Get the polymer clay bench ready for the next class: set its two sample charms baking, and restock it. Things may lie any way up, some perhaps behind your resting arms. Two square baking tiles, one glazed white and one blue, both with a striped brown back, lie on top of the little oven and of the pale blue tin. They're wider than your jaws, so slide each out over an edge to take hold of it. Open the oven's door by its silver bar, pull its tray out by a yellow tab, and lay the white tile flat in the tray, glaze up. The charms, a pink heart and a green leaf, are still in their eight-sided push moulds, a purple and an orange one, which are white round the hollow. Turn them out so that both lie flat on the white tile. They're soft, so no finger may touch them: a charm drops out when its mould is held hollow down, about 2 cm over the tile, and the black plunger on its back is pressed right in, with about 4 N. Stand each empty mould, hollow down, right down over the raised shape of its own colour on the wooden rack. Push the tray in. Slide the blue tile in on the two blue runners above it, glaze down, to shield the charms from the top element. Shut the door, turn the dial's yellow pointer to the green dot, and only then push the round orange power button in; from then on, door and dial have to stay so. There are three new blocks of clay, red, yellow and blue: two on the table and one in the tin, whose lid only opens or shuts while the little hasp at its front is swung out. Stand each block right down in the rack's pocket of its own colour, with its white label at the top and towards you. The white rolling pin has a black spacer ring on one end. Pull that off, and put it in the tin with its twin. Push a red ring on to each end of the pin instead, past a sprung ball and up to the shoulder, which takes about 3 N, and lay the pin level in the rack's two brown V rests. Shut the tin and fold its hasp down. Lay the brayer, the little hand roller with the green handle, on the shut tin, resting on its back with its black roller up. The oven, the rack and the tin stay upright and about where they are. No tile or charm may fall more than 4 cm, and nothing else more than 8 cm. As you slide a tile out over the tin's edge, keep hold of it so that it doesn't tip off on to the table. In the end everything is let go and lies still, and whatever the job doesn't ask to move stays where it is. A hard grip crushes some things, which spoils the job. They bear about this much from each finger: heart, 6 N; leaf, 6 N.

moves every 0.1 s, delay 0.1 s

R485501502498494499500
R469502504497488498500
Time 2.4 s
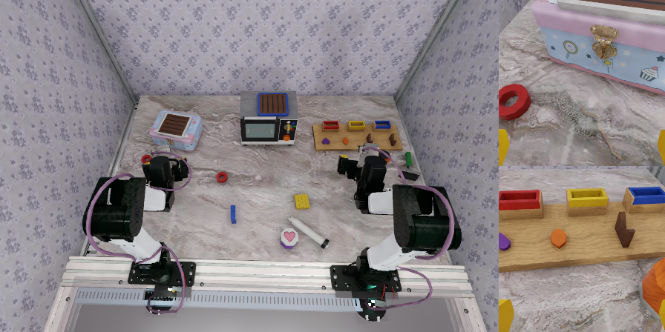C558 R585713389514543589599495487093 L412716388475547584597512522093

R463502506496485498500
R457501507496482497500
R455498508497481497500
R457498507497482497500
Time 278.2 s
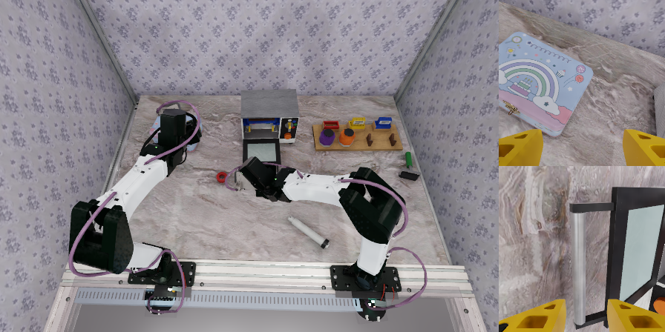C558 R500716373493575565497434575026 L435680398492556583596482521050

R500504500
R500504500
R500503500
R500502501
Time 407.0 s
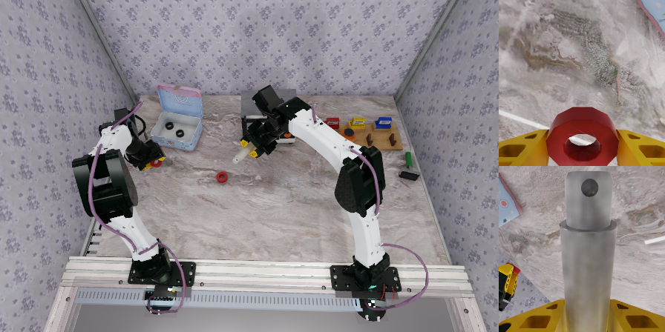C558 R486692381444583507566549443024 L408712383516596525586474544039

R500498499 L541471501524501489490
L542470501524501489490
L541471499523501489490
L542470499524501488490
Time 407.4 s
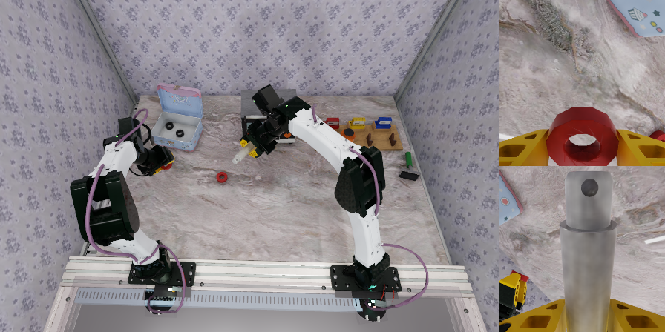C558 R486692381444582506566549443024 L418709379525590536583461539039

L543468499524500487490
L541469499524500487490
L542466500525498487490
L541464499527496487490
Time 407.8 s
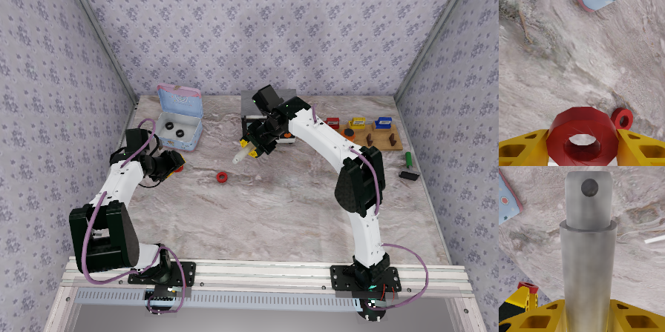C558 R486692381444582506566549443024 L431703373535579551578446532039

L534467502524496489490
L533466501525497489490
L533465501525496489490
L532468498524497489490
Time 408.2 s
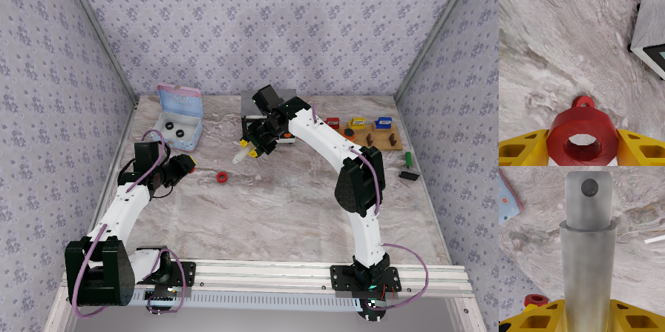C558 R486692381444582506566549443024 L442699368542567561571434523039

L532463498525496488490
L532461499527495487490
L530462499526495488490
L530462497526496487490
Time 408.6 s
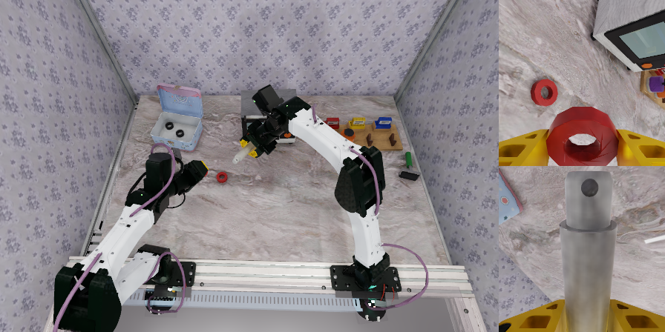C558 R486692381444582506566549443024 L453696364548555568566426513039

L529460496526496487490
L530461494525497486490
L520463498522496488490
L515465500520495488490
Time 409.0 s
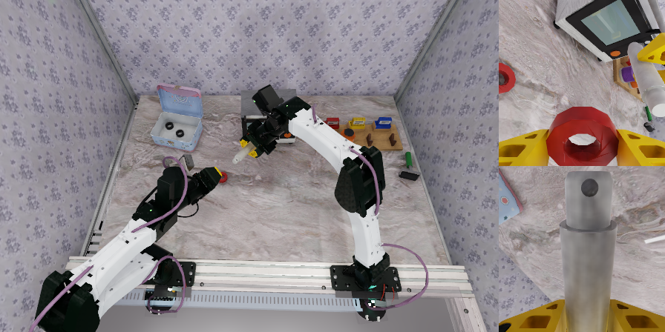C558 R486692381444582506566549443024 L464692359554542573561421500039

L513467500518496488490
L515469497517498488490
L513469497516498488490
L510470498515498489490
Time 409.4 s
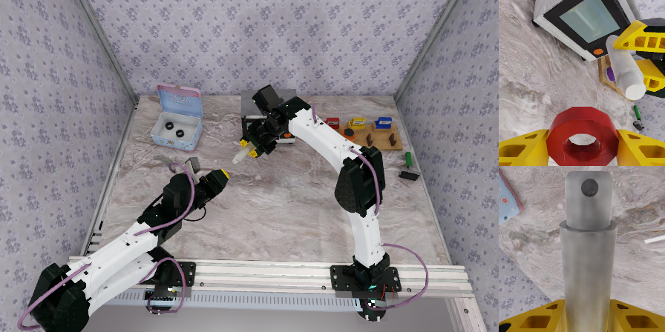C558 R486692381444582506566549443024 L469690357556536574559420495039

L508472498514498489490
L507474499513498489490
L507476498512498490490
L507476498512499490490
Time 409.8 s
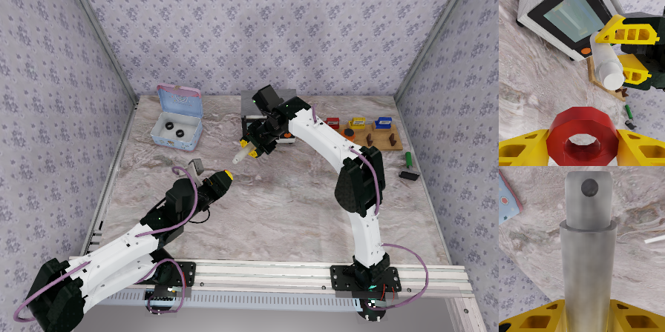C558 R486692381444582506566549443024 L472688356558531575557419490039

L507477498511499490490
L504478499510498490490
L502479500509498491490
L500480500509498491490
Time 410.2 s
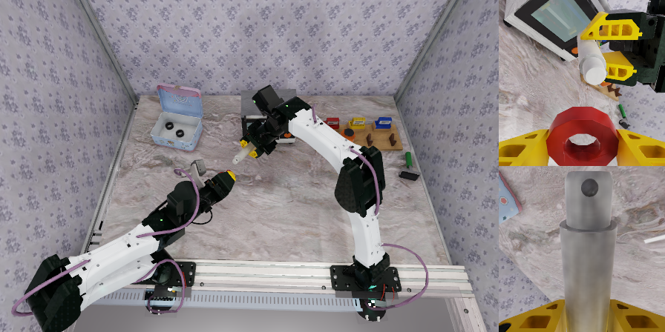C558 R486692381444582506566549443024 L473687355559528576556418487039

L499481500508498491490
L500482500508498491490
L500481500508498491490
L500480500508499492490
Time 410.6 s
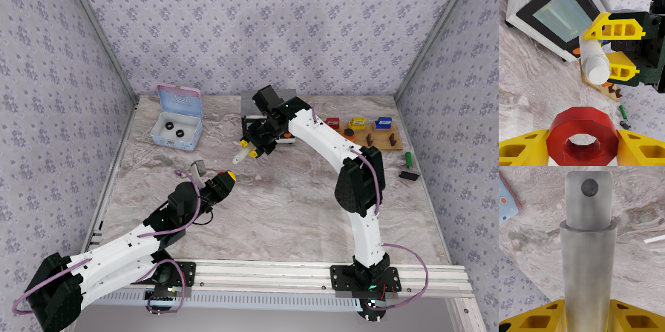C558 R486692381444582506566549443024 L473688355558528576556418487039

L500479501507499492490
L500481501506499493490
L501487501504500496490
L501494500502500498490
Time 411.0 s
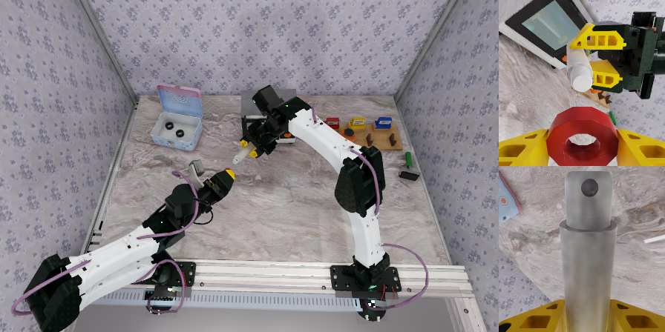C558 R486692381444582506566549443024 L473683356559519579550415483039

L501498500
hold
hold
hold
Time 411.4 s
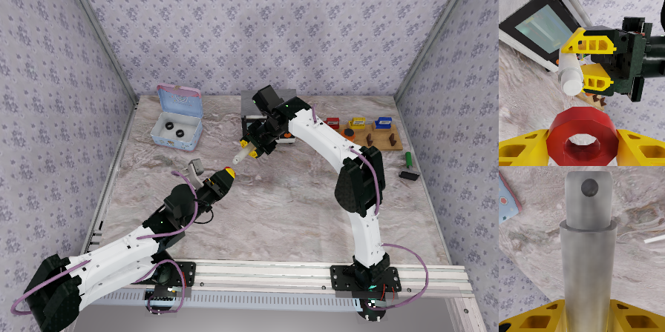C558 R486692381444582506566549443024 L473683356559518579550415483039

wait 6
L500502505499499501490
L500502511498498502490
L500503516497497503490
L501499518497496503490
L501490516500497501490
L502487514501498500490
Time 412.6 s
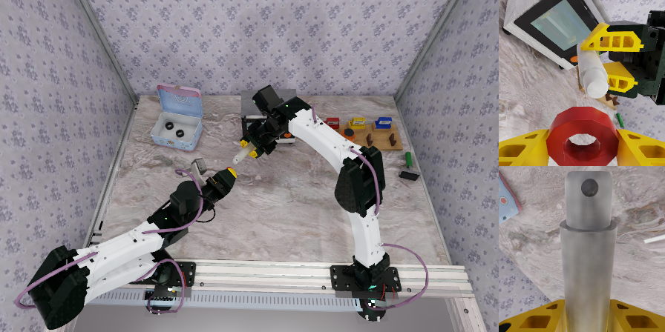C558 R486692381444582506566549443024 L474687359556526579554417488039

L501488514501497500490
L502490514
L503490514500498500490
L502489514
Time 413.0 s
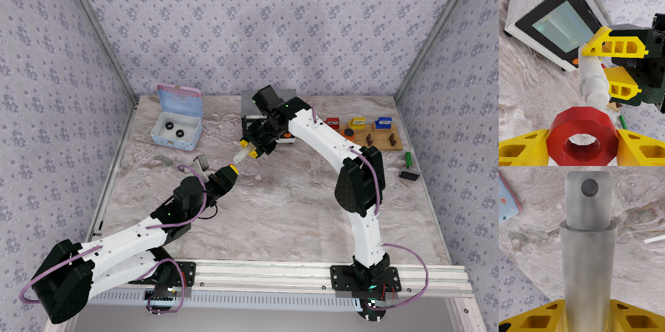C558 R486692381444582506566549443024 L475687361555528579556418491039

L502488512
L501488509
L501487508
L501486508
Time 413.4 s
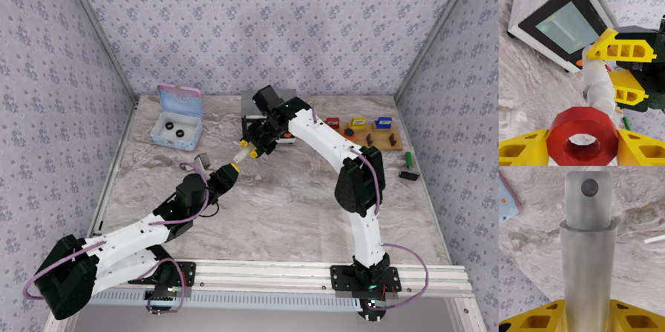C558 R486692381444582506566549443024 L475688362554529579557418492039

L501486507
L501486507502499498490
L501488505
L501494503
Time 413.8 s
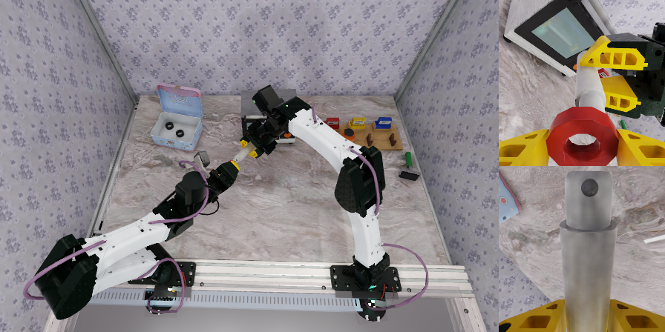C558 R486692381444582506566549443024 L475684364554527580555417491039

hold
hold
hold
L500499501
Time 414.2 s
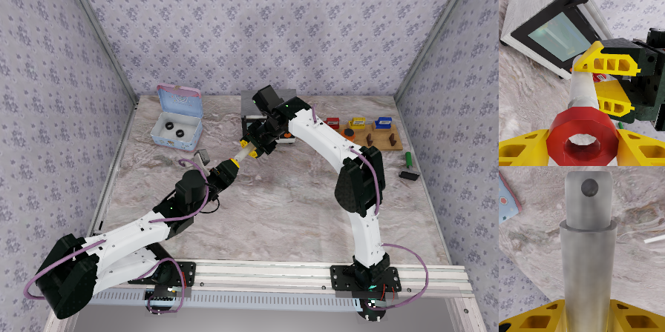C558 R486692381444582506566549443024 L475684364553527580555417491039

L500498501
L501499502
L502501503
L502502503499500501490
L503501504
